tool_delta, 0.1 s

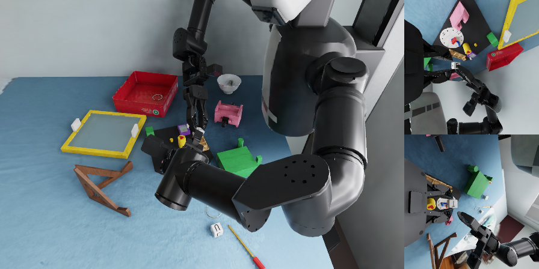R -14 620 686, 7 60 -79, -71 -53 -47, 28. L -22 605 628, 11 38 92, 44 -85 30, 24. Camera 724, 0 68 73, 100 0 0

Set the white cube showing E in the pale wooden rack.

R500500500500500500472 L500501508500500500520
